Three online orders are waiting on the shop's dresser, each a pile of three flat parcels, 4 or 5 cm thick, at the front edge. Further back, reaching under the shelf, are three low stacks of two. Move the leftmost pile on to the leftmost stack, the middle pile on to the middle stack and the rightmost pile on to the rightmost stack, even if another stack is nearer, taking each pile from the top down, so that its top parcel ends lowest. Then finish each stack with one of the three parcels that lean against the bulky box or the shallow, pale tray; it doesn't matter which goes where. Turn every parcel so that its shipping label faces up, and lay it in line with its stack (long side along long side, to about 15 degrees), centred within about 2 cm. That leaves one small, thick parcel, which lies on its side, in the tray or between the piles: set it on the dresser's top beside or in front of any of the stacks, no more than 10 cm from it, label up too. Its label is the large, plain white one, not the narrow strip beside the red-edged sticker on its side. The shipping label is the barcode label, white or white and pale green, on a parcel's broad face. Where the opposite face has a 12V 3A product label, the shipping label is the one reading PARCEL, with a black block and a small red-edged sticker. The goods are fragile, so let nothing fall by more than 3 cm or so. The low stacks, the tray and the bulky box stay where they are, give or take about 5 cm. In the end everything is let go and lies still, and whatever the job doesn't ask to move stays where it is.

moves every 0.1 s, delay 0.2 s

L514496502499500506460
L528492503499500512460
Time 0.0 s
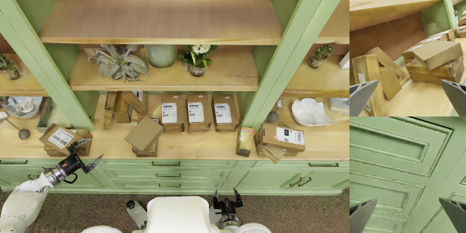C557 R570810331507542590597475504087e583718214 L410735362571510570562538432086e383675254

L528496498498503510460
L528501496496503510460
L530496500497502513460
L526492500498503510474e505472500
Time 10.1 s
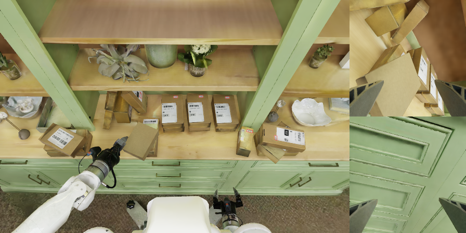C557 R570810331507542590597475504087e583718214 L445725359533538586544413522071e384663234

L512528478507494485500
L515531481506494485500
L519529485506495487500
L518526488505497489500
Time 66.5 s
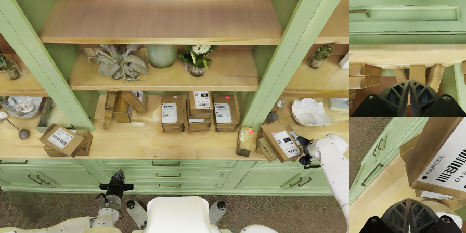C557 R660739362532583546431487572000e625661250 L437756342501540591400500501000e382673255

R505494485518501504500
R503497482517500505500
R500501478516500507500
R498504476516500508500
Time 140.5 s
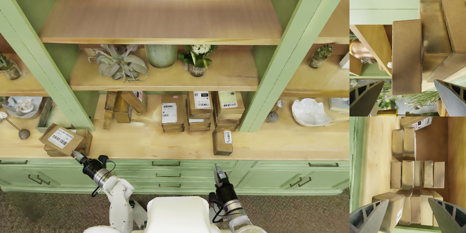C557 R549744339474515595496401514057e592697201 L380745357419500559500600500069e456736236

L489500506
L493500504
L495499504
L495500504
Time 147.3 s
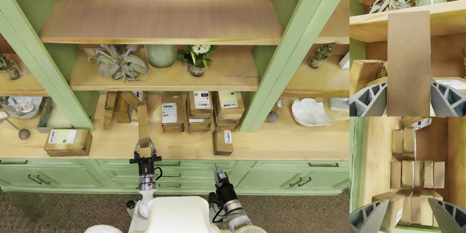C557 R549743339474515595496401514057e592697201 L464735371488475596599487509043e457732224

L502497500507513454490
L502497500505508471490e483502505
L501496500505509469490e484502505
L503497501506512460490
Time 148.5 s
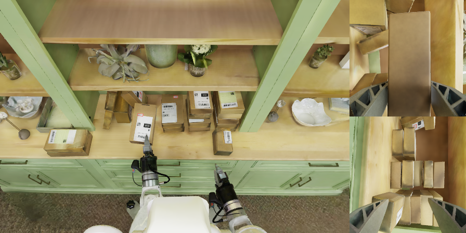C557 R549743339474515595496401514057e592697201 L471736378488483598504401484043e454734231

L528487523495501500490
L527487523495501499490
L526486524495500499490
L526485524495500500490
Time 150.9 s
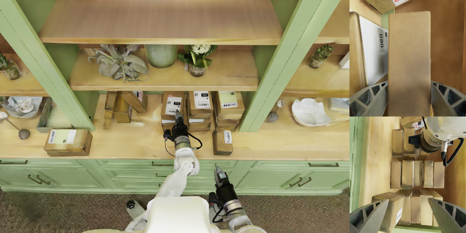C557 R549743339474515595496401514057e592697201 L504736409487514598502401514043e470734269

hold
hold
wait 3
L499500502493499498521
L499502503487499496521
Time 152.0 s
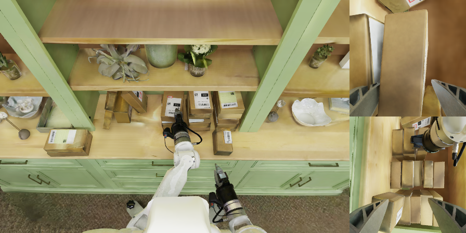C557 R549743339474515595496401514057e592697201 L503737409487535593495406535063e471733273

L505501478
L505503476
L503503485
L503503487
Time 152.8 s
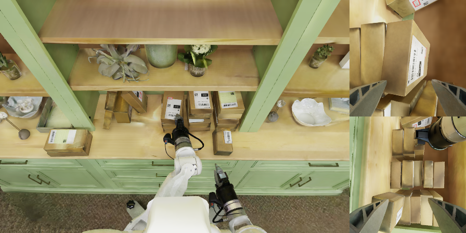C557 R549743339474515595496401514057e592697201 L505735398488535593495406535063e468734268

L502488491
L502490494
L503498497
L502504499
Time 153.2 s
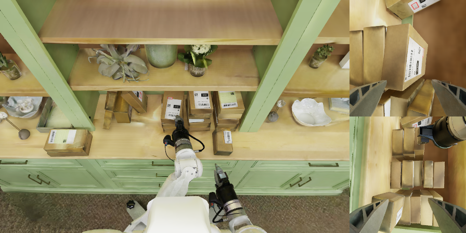C557 R549743339474515595496401514057e592697201 L505732395487535593495406535063e468735267

L502503499
L501503499
L501503499
L501503499
L501502499
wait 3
L485500498498500501460
L470498497497500503460
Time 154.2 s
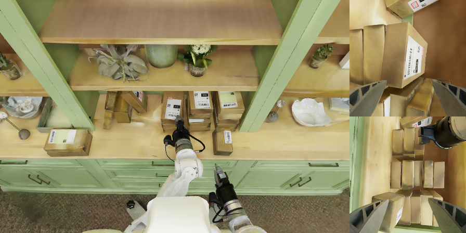C557 R549743339474515595496401514057e592697201 L505733395488537592496407536056e467735267

L471496499499498502460
L471497499499498502469
L467498497498499503482
L463496498498499503500
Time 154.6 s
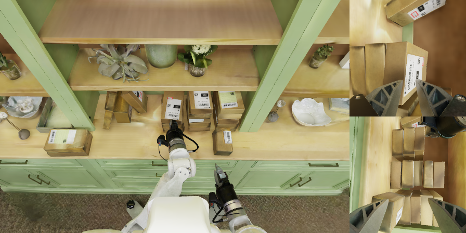C557 R549743339474515595496401514057e592697201 L496732394487539591498408539002e463736266

L464496498498499502500
L462496498498499502500
L459496497497499503500
L473497498
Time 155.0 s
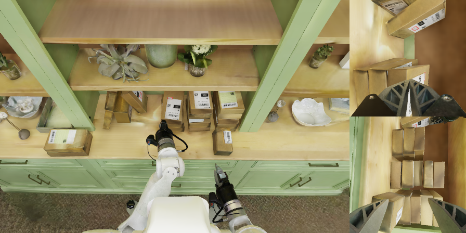C557 R549743339474515595496401514057e592697201 L482731393485541590502409542000e456736265

L474496499499499502500
L469497498498500502500
L459495498498499503500
L473496499
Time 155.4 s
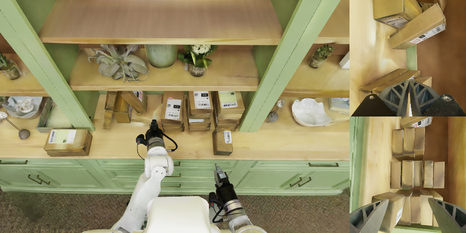C557 R549743339474515595496401514057e592697201 L471730392484544588505411545000e450736265

L474497499499499502500
L469498498497500502500
L459496497497499503500
L473495499
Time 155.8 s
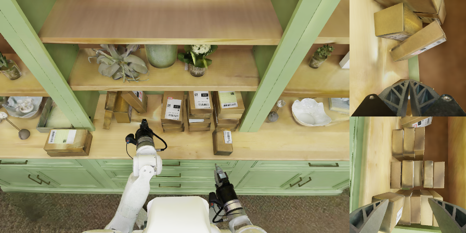C557 R549743339474515595496401514057e592697201 L460730391483547587508413549000e444736264

L473496499499499502500
L468497498498500502500
L458495498498498503500
L473497499
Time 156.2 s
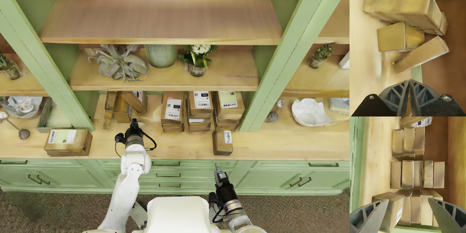C557 R549743339474515595496401514057e592697201 L448729390481549585510415551000e438735264

L474497499499499501500
L469497498497500502500
L458495498497499503500
L474495500
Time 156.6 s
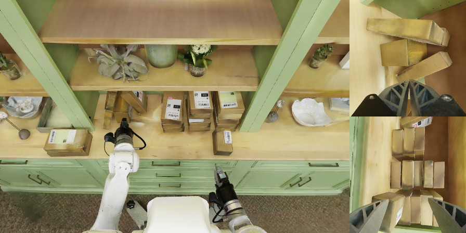C557 R549743339474515595496401514057e592697201 L436729390479551583512417554000e433734263

L473496500499499502500
L468497500498500502500
L458496499498499503500
L473496499e482492499
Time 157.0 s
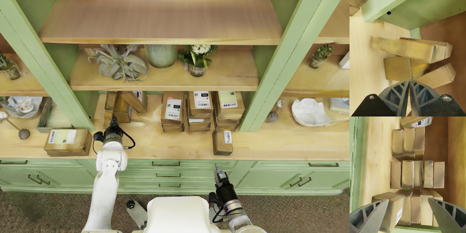C557 R549743339474515595496401514057e592697201 L425728389479553582515419557000e427731263

L473497499498499501500e481491500
L468498500497500502500
L458495500497499503500
L473496500
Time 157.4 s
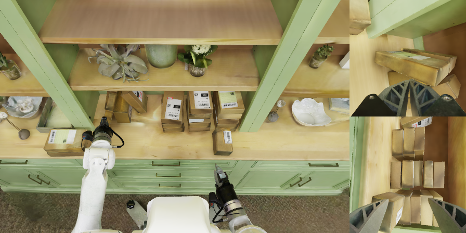C557 R549743339474515595496401514057e592697201 L414728389477556580517422560000e420729263

L473496500499499502500
L469497500498500502500e479487498
L459496500498499502500e475483498
L472496499
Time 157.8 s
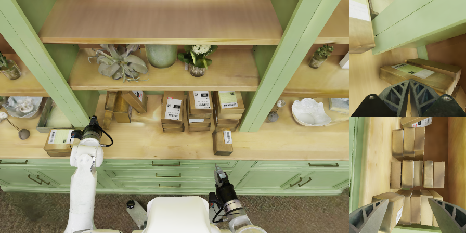C557 R549743339474515595496401514057e592697201 L402727389476558578519424562000e415725263

L473498499498500502500
L469499500497501502500
L458496500497499502500
L474495500e485487500
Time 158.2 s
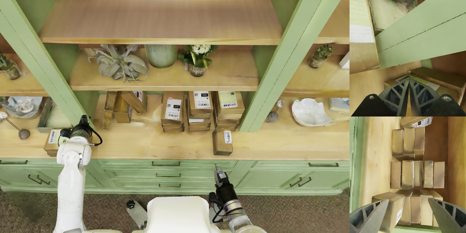C557 R549743339474515595496401514057e592697201 L389727388475561576523428565000e407720262

L474496500499499502500e484485498
L468499500497500503500
L460500499496500502500
L474496501
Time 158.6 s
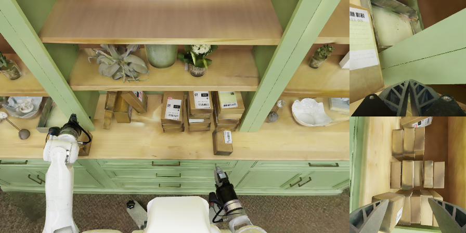C557 R549743339474515595496401514057e592697201 L379727388474562574524431568000e403715262

L474497500499499501500
L469499501498500502500
L460499500497500503500e486481503
L475498500e489486502
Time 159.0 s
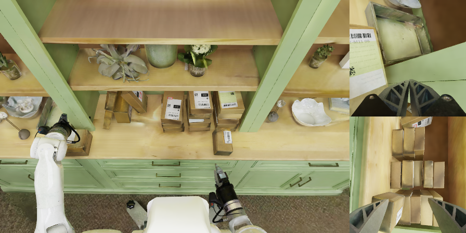C557 R549743339474515595496401514057e592697201 L367727388473565571526434570000e399711263

L475502500497500501500
L471506501496500501500
L461505500496499502500
L476502500
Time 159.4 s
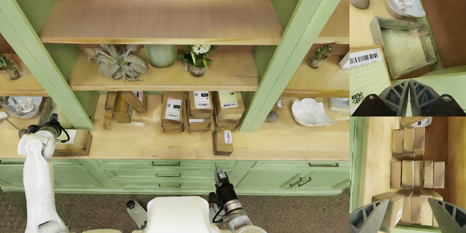C557 R549743339474515595496401514057e592697201 L356729388472567568528437573000e395706265

L477506500497500502500
L473512501496501502500
L465516499495499502500
L478508500497499501500
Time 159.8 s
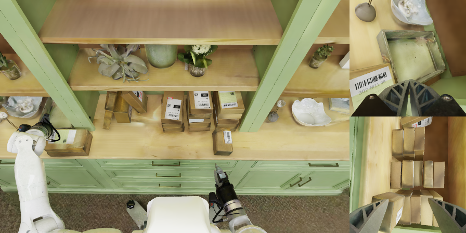C557 R549743339474515595496401514057e592697201 L345732388471570565531442576000e394702268

L483513501497499501500
L481521501496500502500
L478528499494500501500
L483530501495500501500
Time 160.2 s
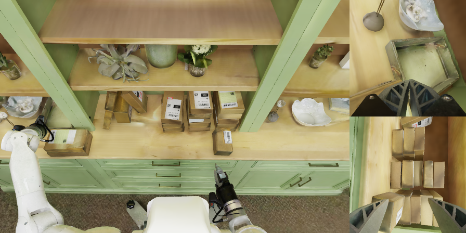C557 R549743339474515595496401514057e592697201 L336739388468573561532448579000e393699273

L486532502495499501500
L494523501496500500500
L498518501497500500500
L497519502498499500500
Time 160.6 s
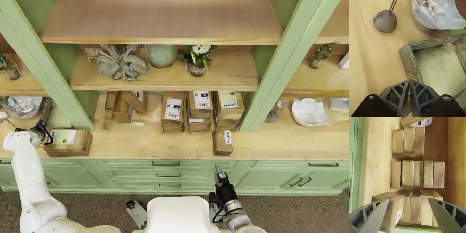C557 R549743339474515595496401514057e592697201 L330751388468577555532454583000e395697279

L510515503498501500500
L522504505500504500500
L527499508501508500500
L525500508500511500500
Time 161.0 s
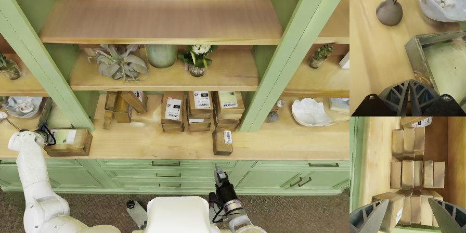C557 R549743339474515595496401514057e592697201 L333756389468578554534456583000e396698280

L526501510500513499500
L526501510500512500500
L526501509500512500500
L527501509500513500500e495494498
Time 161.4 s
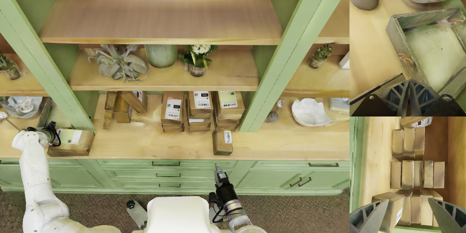C557 R549743339474515595496401514057e592697201 L343756392477578559547456577000e395699278

L513497505500507500500e495491498
L500491503501502500500
L496483499504496499500
L499480495505493498500
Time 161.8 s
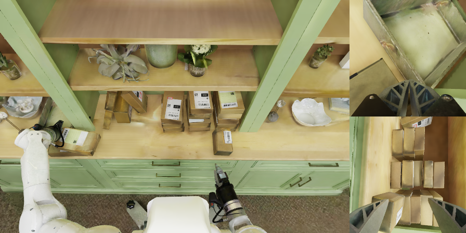C557 R549743339474515595496401514057e592697201 L350755395484578561555455571000e394697276

L502478491506492498500
L504476490508491498500
L509473484510489498500
L513472479511488497500
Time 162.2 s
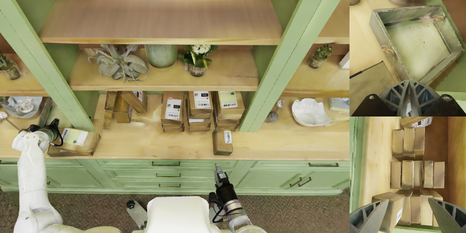C557 R549743339474515595496401514057e592697201 L350746392479572566544447572000e392698268

L519477476511489498500e497503456
L523483476510489498500e504510459
L520491481507493498500
L521494481507493498500
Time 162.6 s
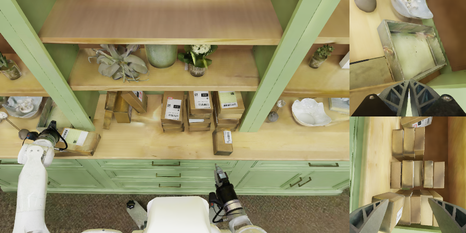C557 R549743339474515595496401514057e592697201 L356736383469562572529434570000e391701252

L523495478509491498500
L530497478509492497500
L529500477509493497500
L529501477509493498500
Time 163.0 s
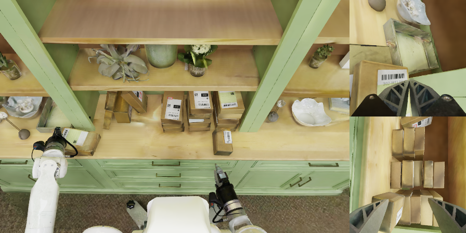C557 R549743339474515595496401514057e592697201 L365734375462555574519426564000e397708241

L530504476508493498500
L520502486505496499500
L521504486505496499500
L523503481508494499500
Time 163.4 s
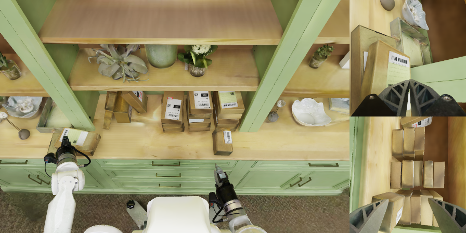C557 R549743339474515595496401514057e592697201 L375735367457548576512419558000e406715231

L533508477509494497500
L520506485505496498500e514503484
L521508487506496498500e515503485
L523507483510493499500
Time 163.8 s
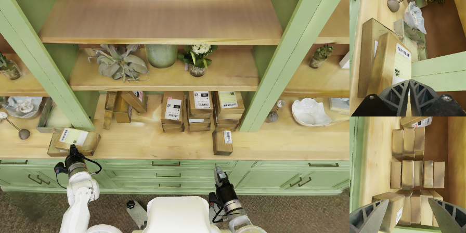C557 R549743339474515595496401514057e592697201 L384736360451541577506413550000e415718223

L529513481509494498500
L527517483511492498500
L524519485513491498500
L519520489508495497500
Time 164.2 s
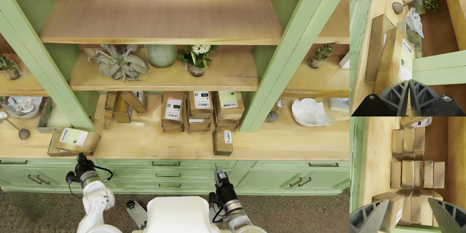C557 R549743339474515595496401514057e592697201 L392738354442527577502406535000e425721217

L512519493507495498500e540511496
L507516495510493499500e546513500
L509521496509493498500
L505512498505496499500
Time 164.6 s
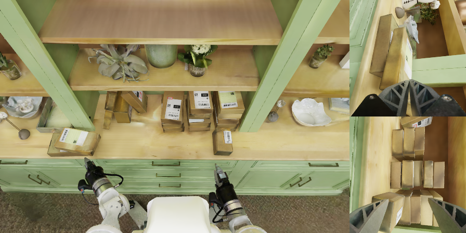C557 R549743339474515595496401514057e592697201 L398745350437518575498402522000e438725215

L503510500504497499500
L500507501505497500500e527506505
L501510501505497499500e529505506
L498508499505496499500
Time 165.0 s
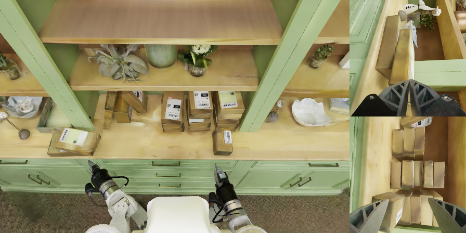C557 R549743339474515595496401514057e592697201 L400749350434513574496401514000e448728216

L499508500504497500500
L499507500504498500500
L499507500504498500500
L499504500e514502506
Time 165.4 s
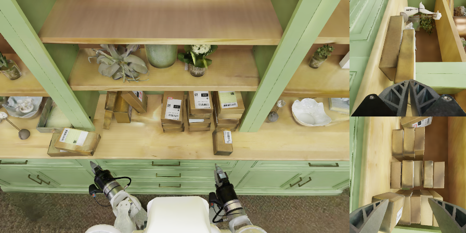C557 R549743339474515595496401514057e592697201 L400753350431508572495400507000e456729218

L499502501e511501504
L498499499
L498499500
hold
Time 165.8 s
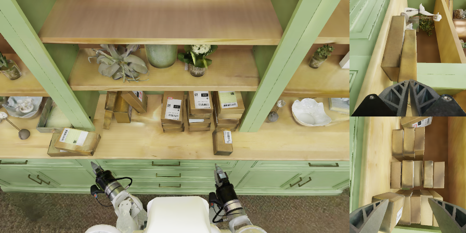C557 R549743339474515595496401514057e592697201 L400754350430507571495400505000e459730220

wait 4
L497501506500501500540
L494503512500502500540
L492503516500502500540
L492503516500502500534
L492500517501502500521
